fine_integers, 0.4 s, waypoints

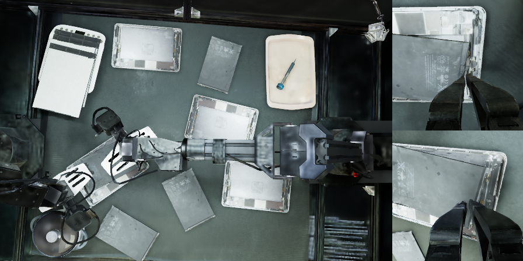R -8 143 34, -4 34 -94, 63 -72 -29, 2. L -81 274 24, -2 -5 -100, -59 80 -3, 0. Camera 6 -12 840, 7 -6 -100, 0 -100 6
-772,14320,3369,-26279,-9450,-1073,191,-8145,27350,2412,9691,-29530,633,0

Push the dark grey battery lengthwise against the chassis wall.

942,14127,2762,-26599,-9166,-1111,108,-8310,27494,2304,9606,-29538,536,0
